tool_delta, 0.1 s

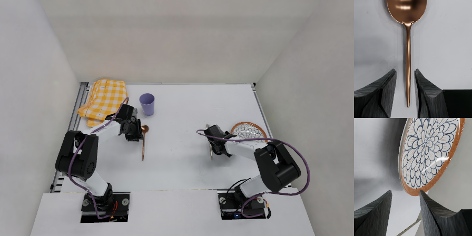R 327 897 446, 56 65 51, 55 -75 36, 36. L -174 907 500, 28 88 39, 95 -32 5, 26. Camera 950, 2 82 57, 100 -2 0

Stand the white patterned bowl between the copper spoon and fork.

R504496516502502501499 L509499454498509506500
